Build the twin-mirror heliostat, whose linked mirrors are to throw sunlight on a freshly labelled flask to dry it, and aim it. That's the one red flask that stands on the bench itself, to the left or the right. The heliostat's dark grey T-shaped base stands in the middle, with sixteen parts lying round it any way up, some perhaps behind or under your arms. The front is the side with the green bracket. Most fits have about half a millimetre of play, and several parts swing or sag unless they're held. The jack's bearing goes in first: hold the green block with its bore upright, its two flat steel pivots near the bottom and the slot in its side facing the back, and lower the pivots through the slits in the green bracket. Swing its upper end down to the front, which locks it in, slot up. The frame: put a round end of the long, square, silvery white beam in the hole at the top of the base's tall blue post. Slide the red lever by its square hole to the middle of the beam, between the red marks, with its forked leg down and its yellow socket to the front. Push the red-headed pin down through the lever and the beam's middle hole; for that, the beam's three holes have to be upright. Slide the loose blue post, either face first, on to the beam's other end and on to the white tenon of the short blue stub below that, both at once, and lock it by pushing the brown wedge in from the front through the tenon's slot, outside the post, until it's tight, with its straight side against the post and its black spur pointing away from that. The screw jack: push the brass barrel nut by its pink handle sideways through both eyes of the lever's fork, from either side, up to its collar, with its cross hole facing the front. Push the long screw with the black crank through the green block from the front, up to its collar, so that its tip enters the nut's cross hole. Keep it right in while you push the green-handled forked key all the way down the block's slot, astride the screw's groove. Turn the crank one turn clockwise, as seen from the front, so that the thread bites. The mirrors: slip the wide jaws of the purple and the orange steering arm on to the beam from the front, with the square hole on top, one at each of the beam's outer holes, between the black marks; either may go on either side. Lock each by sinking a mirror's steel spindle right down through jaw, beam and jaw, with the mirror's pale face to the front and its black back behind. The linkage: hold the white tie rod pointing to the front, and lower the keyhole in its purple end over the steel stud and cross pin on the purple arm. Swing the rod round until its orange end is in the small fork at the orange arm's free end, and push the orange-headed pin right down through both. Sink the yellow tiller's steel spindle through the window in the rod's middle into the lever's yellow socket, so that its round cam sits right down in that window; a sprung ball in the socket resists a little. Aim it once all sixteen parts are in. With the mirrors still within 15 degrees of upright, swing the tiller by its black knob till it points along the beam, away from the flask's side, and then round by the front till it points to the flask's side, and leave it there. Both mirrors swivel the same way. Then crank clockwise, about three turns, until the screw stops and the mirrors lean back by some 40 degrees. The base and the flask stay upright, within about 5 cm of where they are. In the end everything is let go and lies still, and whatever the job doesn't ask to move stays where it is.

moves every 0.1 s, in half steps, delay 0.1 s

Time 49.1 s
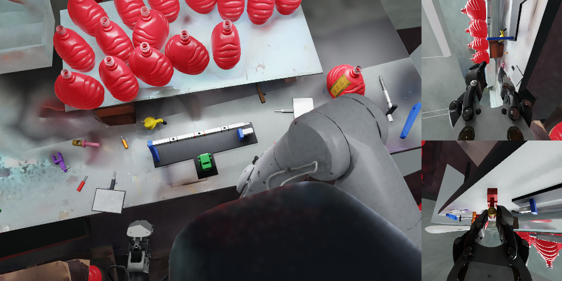C572 R543745317525585546412500547017e545613291 L455721269500517598503598483023e396660190

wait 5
R501476498500506506490
R500452500501510513490
R499450512505518522490e560452510
R497464518505524528490e570468516
R499476512503528530490
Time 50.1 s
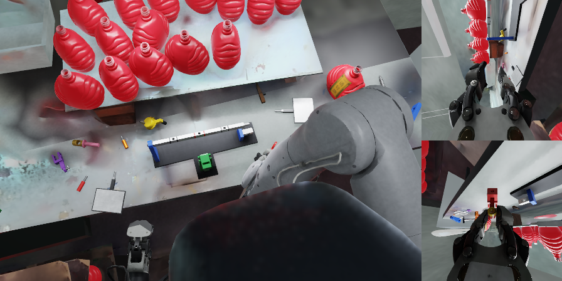C572 R543738316519587545417490555017e551607292 L455721269500517598503598483023e396660190

R499480512503528530490
R499482512503528528490
R501482513503528528490
R499480512504526530490
